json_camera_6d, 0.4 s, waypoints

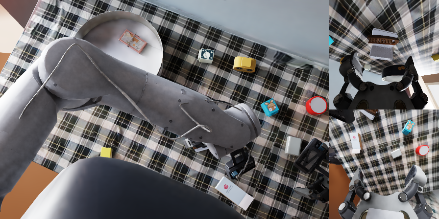R 341 138 835, -34 -11 93, 63 -76 15, 121. L 112 60 929, -5 8 100, -87 48 -8, 118. Camera 999, 0 -19 -98
{"right": {"position": [0.341, 0.138, 0.835], "rotation": [-0.692, -0.641, -0.332, 0.634, -0.759, 0.145], "gripper": 0.121}, "left": {"position": [0.112, 0.060, 0.929], "rotation": [0.482, 0.875, -0.049, -0.875, 0.477, -0.083], "gripper": 0.118}}

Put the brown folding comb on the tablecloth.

{"right": {"position": [0.346, 0.142, 0.835], "rotation": [-0.699, -0.644, -0.311, 0.635, -0.759, 0.143], "gripper": 0.121}, "left": {"position": [0.120, 0.083, 0.965], "rotation": [0.392, 0.920, -0.025, -0.918, 0.390, -0.071], "gripper": 0.120}}
